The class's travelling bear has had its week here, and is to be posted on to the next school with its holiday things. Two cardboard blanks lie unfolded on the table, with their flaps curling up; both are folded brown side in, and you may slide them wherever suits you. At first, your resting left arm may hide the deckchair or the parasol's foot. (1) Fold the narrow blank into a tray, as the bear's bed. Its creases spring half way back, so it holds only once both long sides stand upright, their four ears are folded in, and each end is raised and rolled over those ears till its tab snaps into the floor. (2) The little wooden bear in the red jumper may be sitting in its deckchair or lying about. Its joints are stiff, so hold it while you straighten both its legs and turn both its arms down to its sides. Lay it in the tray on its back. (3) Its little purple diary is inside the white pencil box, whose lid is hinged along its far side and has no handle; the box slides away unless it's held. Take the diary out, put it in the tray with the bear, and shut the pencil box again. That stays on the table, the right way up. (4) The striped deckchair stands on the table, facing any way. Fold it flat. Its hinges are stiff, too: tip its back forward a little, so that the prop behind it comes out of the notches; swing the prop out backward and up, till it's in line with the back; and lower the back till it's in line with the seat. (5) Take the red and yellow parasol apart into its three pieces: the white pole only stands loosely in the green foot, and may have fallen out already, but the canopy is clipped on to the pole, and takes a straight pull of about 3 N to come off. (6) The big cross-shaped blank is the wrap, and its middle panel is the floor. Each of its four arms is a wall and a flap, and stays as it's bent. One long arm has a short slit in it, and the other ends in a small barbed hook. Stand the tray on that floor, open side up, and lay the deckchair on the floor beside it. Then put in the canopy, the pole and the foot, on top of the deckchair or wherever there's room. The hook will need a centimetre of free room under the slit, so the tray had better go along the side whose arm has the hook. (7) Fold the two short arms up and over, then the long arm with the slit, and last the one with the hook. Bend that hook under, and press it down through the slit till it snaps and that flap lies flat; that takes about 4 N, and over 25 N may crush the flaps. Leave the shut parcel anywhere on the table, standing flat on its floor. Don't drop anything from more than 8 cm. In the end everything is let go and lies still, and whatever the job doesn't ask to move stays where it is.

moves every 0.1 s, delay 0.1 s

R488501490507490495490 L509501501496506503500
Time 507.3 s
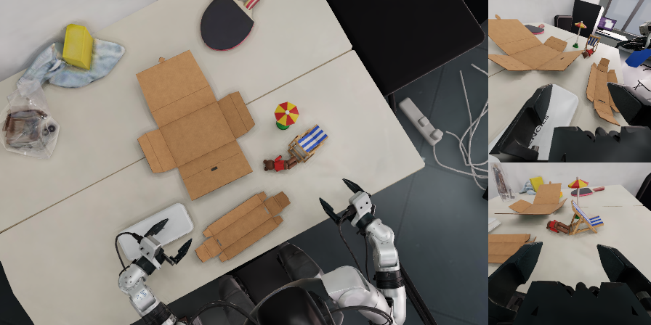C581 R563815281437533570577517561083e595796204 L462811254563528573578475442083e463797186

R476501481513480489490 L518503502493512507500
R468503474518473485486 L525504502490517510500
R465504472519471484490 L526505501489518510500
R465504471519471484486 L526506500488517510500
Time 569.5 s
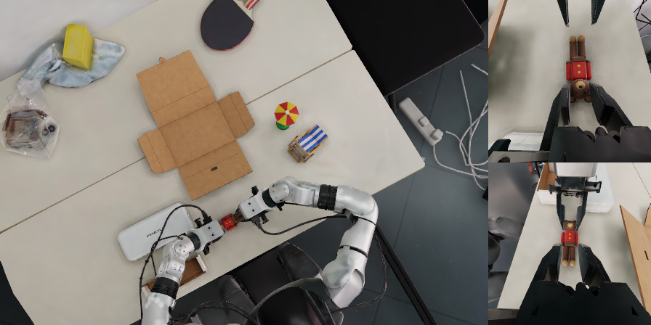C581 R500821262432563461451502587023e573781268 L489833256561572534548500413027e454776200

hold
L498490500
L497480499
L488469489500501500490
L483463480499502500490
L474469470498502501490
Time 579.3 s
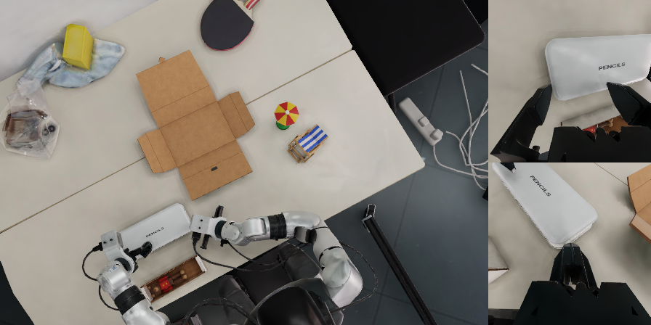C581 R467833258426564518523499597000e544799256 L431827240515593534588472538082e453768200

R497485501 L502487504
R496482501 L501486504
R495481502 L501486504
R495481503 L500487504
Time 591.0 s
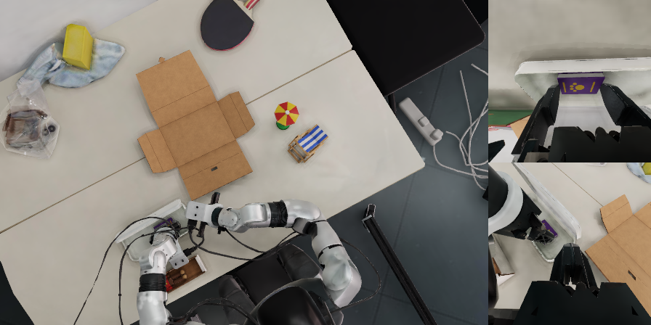C581 R465817266424563516521500598000e543791262 L448834254484595526414499450058e454771203

hold
R523489499510497499514 L500493499
R546478498520495497507 L501486497
R562476498526492496505 L503479497
R565479499527491496500 L505477499
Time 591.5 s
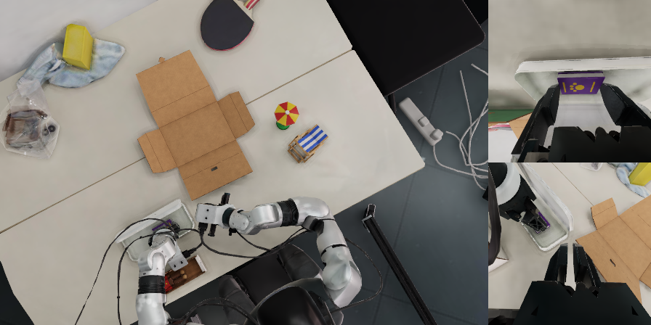C581 R478812267426562525516481597006e552790265 L447831253483595525414498449058e454769201

R567486503527491496505 L511473489499500501500
R567489504527491496500 L516469479497500504500
R566493508527491496506 L523475470497501505500
R564493510528491498500 L528483466497502505500
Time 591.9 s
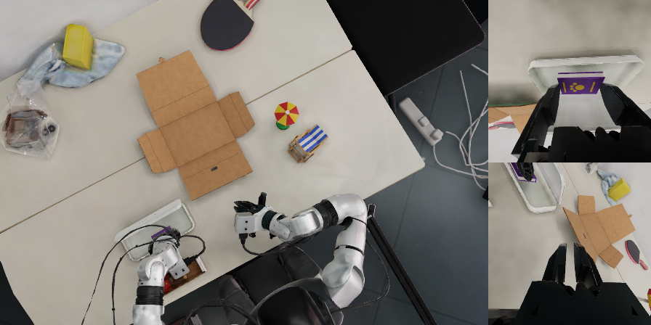C581 R504809271428558538505450586012e574783265 L450821245478595522414492449058e453764194

R552494518517506498506 L529493462497501505500
R542499520505520498505 L529498461497501505500
R538508522495531498506 L528503461496501506500
R549511532495537493500 L527506460496501506500
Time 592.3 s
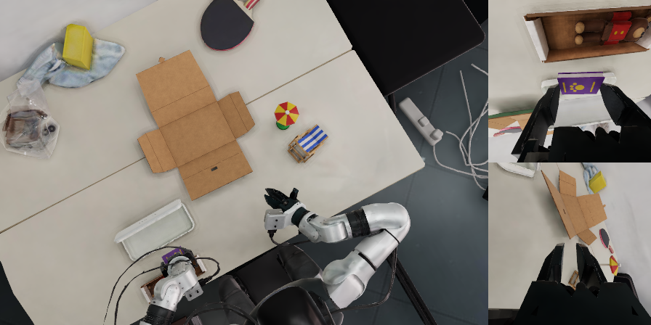C581 R521807280439553559519437576019e589770261 L459820231470594518415483450058e453761185

R552511538495539492506 L518506474497501504500
R553511538495539491505 L508502489
R554509539496540492507 L502501498
R554509538496540492505 L501502498
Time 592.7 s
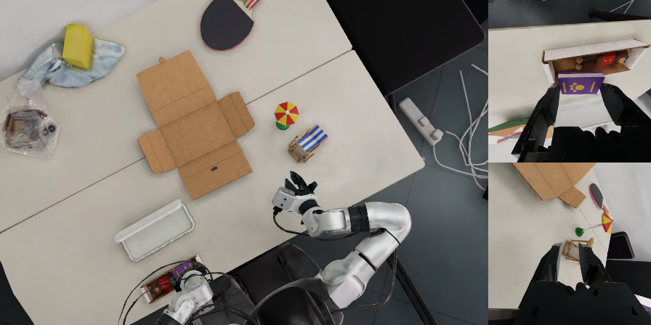C581 R536809291470559575543438566026e589769261 L463821225467593517415479451058e454761182

R537508524497526494500 L501502499
R521506511498513496500 L501502499
R510504502499504497500 L500501499
R506503501500502498500 L500501499
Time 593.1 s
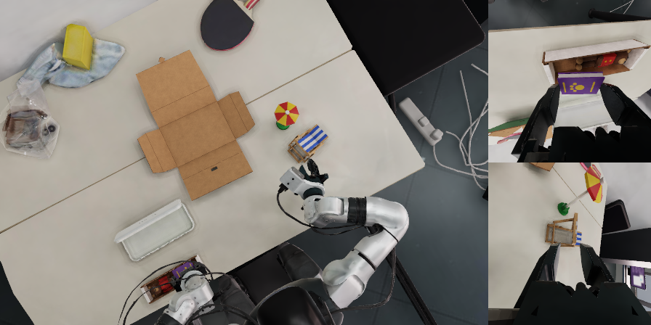C581 R545811299494561579556437554029e588770261 L464821225467593517415479451058e454761182

R506503501
R505503501
R505502501
R503500501
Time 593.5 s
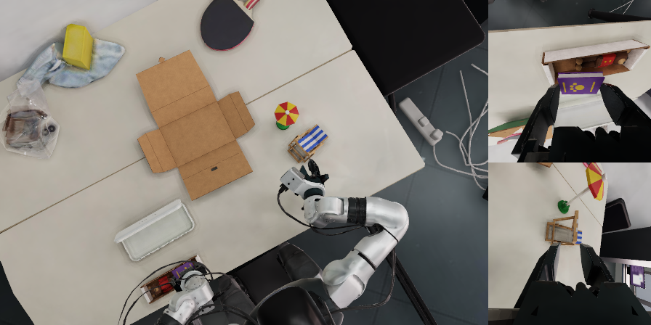C581 R546811299495562578556437554029e589770261 L463821225467593516415479451058e454761182

R502500501
hold
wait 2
R502503506500502500500 L501503500501499500500
R503506511 L502506499
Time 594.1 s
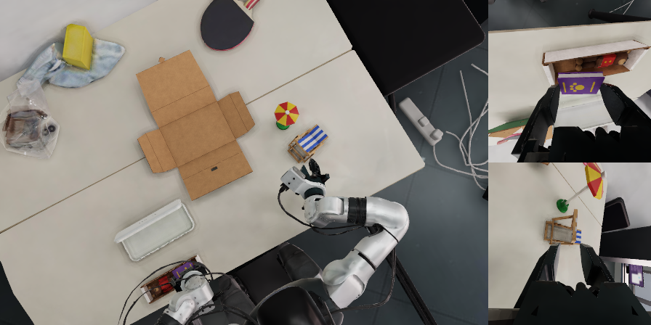C581 R547811299496562579556436553029e589770261 L464821225467593516415479451058e454761182

R503509514499503500500 L503507500
R501509513499503500500 L503506500
R501507510 L502505500
R499504508 L501506500
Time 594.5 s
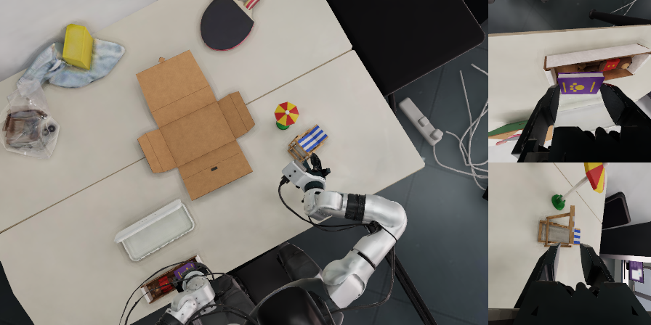C581 R548815304500562578558436550029e588772262 L464824224467593516416479450058e454763183

R498504507 L501507501
R498505506 L500507501
R498504506 L499507501
R497504506 L499507501
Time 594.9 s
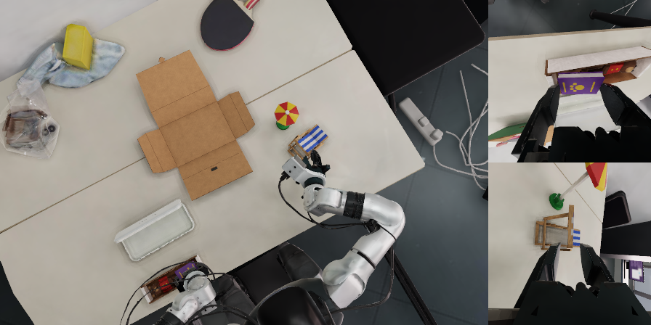C581 R549816306501562579558436550029e587773262 L465826224467593517416479450058e453764183

R497505505 L500507501
R497503503 L499504501
R497500502
R497500500
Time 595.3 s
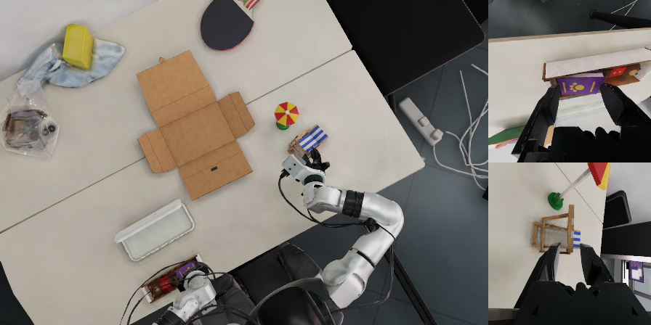C581 R549817308501562579558436550029e587773262 L465828224467593517416479450058e453766184

R497500500
R496499500
R496499499
R497499500
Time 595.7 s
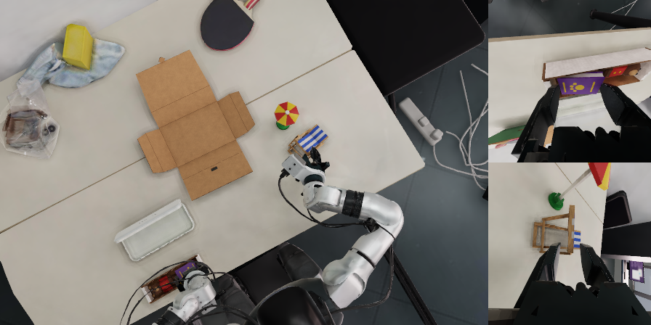C581 R548817308500562579558436550029e587773262 L464828224467593517416479450058e453766184

hold
hold
R500500500500500501486 L500500499500499500514
R500500500500500501486 L499500499
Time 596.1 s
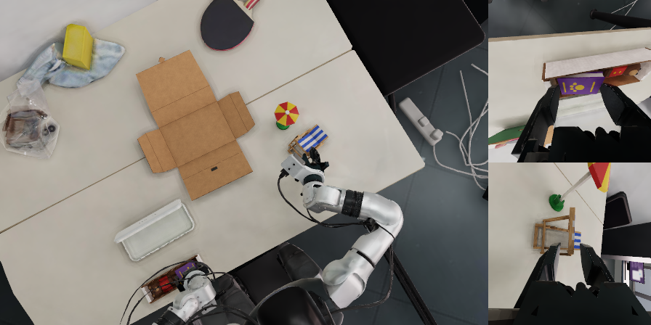C581 R548817308500562579558436551026e586774263 L464828224467593517416479450060e453765184

R500500500500500500477 L499500499500500500505
R501499500501500500483 L498500498
R500500500500500500494 L498500498
R500500500500500500494
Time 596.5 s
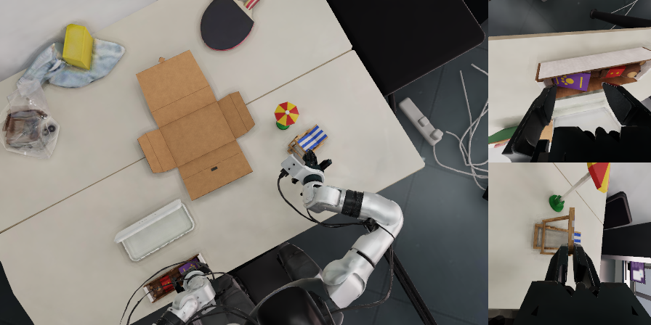C581 R548817308500562579558436550007e586774263 L464828224467593517416479450068e453765184

R501500500500500500494
hold
R500497499 L500493499
R500493498 L500485499
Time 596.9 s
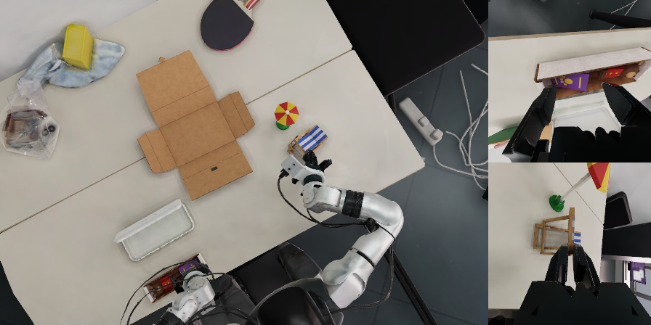C581 R548817308499562579558436551007e587773262 L463827224467593517416479450068e453764183

R501490497 L502480500
R501488497 L503479500
R502489491500489500494 L498466508502500498492
R503490485500477500494 L493453515505501497492
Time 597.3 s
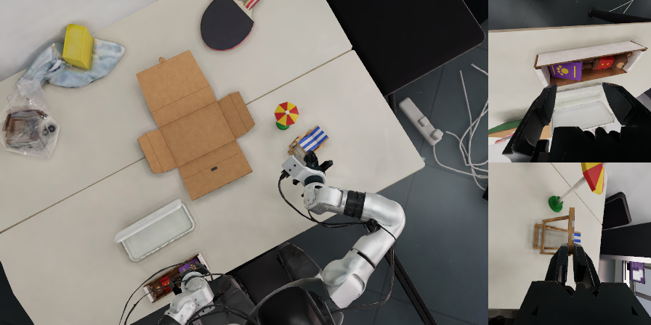C581 R549814306497563577557437553007e589768260 L463819225466592518416479450065e454760182

R501490481502468500494 L484453527507501496488
R490490479502465503494 L479461534507501494491
R486491478501464504494 L472472543507501494488
R486495475500464504494 L467479547508501495491
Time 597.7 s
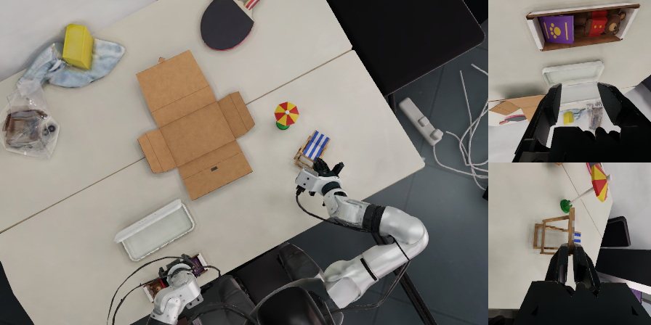C581 R551811300470563572533436569007e594754251 L455804236469591526415486449050e455757184

R489497474499464503494 L463488550508500496488
R493500474499465502494 L459492551509499498491
R496502474499466501494 L458497551509499498488
R498504473499467500494 L456499550510499498491
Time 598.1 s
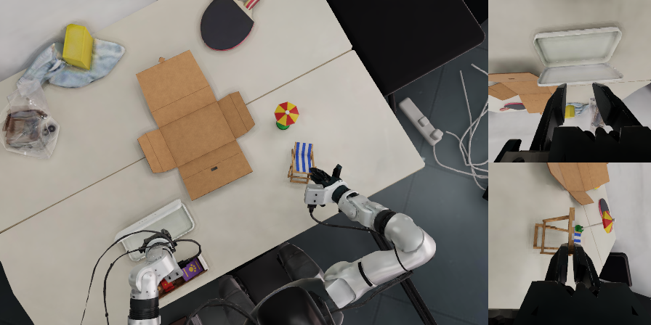C581 R547810291440560552502436577007e593746248 L443804255476591535413496451035e454760196

R499504474499468499494 L469506532507498499500e505512530
R499505474498468499494 L480512512504497501500e502513512
R490505477498468499494 L493514505503499500500
R482503481499468499494 L498512509504500501500
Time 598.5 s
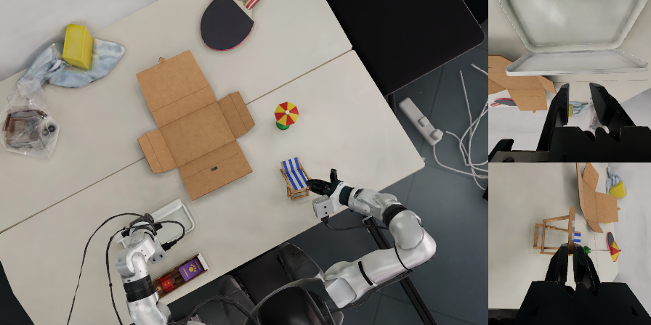C581 R545810284425561527475436573007e594749249 L436810261476590536414498449031e455764204

R476501485500468500494 L503509504504501501500
R475501486501469500494 L506506498503500501500
R475502487501469499494 L510499494503501500500
R476502487501469499494 L513495494504501499500
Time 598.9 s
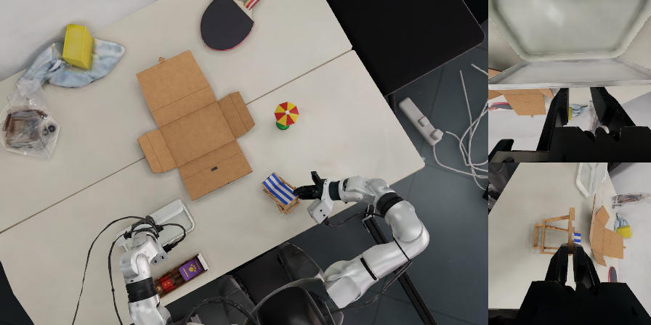C581 R534811276421560490445436554007e594761255 L436816258475590536414497449031e454767201

R477502487500469499494 L513495492504501499500
R477503487500469499494 L515497493504501499500
R477503487500469499494 L514499493504501499500
R478504486499470499494 L513500494504501499500
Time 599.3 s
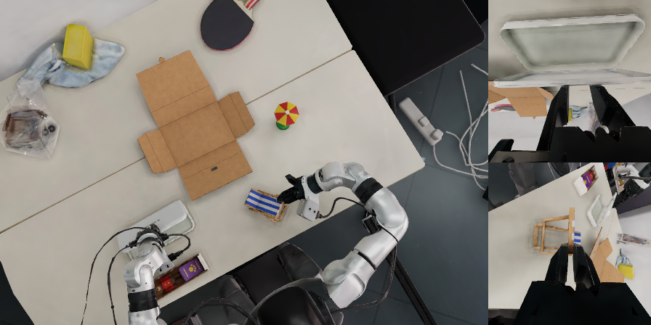C581 R524812271432561460428436526007e584775263 L439817253475590537414497449031e453768194

R478505486498470499494e451525519 L512502494504500499500
R478505486498470500494e443520515 L511503495504500499500
R487504492498481501494 L510505496503500499500
R497504499499493500494 L508506497503500500500
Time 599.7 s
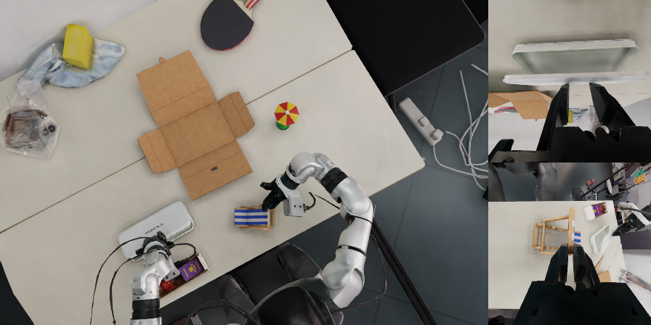C581 R516814266450561439423437501007e570782268 L443821249476590537414498449031e453768190

R501504501 L506508498503500500500
R498503499 L504509498503500501500
R498503499 L503511499503500501500
R498504499e496496502 L502512500503500501500
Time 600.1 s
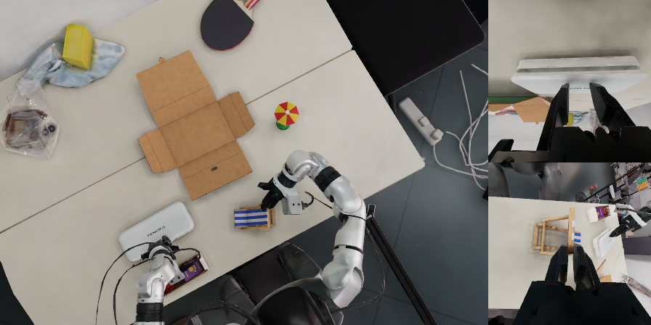C581 R516817267452562438422438498007e566783269 L445827245476590537414499449031e453770187

R498502498e497495502 L500506502503500501500
R499502498 L501502502
L502502500
L503502500
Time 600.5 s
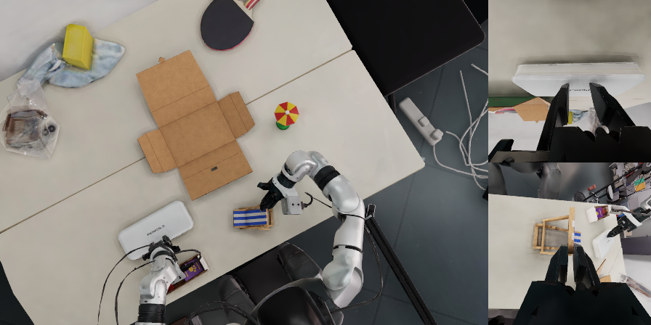C581 R516817266451561437423436498007e565782269 L445827246475588540414499449031e453771186

L503502500
L503503499
L503502499
L502502499
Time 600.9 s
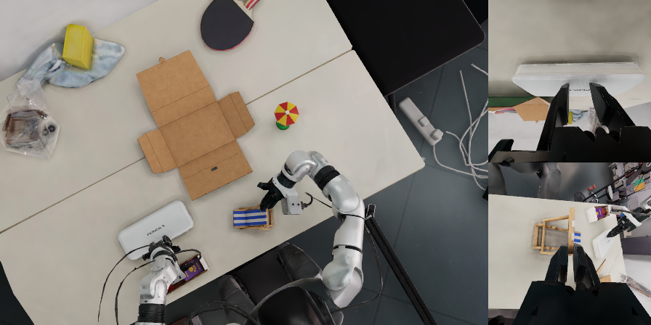C581 R516817266451561437423436499007e565782269 L445827246475588540414499448031e453771186

L502502499
L502502500
L502502500
L502502500
L502502500
R500500500500500500522 L502502500
R500500500500500500522 L502502500
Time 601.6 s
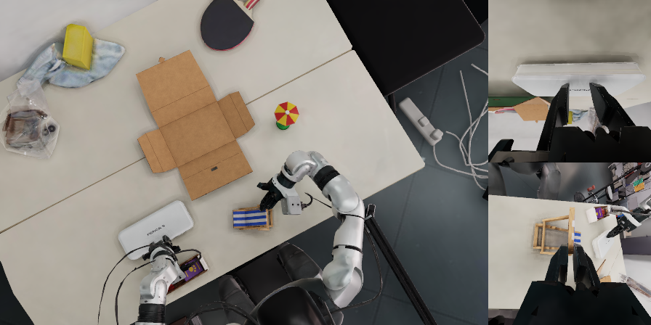C581 R516817266452561437422437499009e565782269 L445827246474588540414499448031e453771186

R500499501501500501515 L502502500
R500498501 L502502500
R499498501 L502502500
R500497501 L502502500
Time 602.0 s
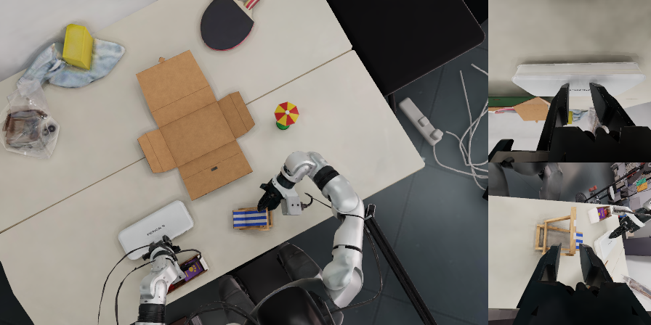C581 R516818266452561437422437498027e565782269 L445827246474588540414499448031e453771186

R500498501 L502502500
L502502500
L502502500
L502502500
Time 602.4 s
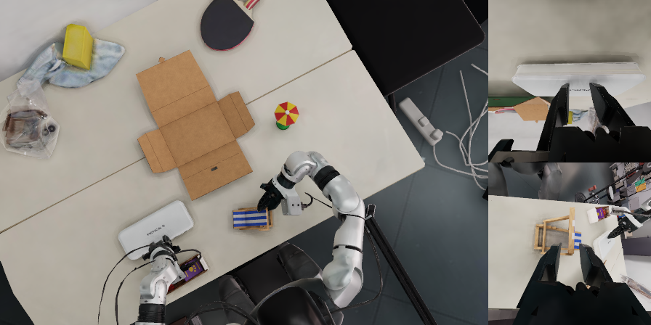C581 R516817266452561437423437498027e565782269 L445827246474588540414499448031e453770186

L502502500
L502502500
L502502500
L502502500
L502502500
L502502500
L502502500
L502502500
L502502500
L502502500
R503496504 L502487500
R506492509 L502471500
R508489511499501501505 L510462500496493491505
R509489512499501501505 L516460502494486484505
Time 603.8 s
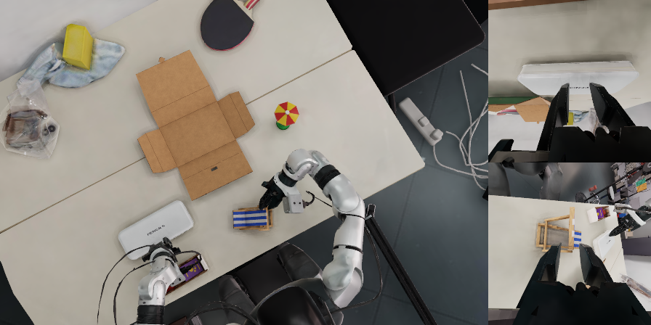C581 R517815268452561437422437498028e566781270 L445823245476590537414498449031e453769187

R512493507494512497510 L526468503491482478508
R516497503488523493508 L531473504490481476506
R519505496484530489511 L535481507489480476508
R515508491483530490508 L536486509488479476506
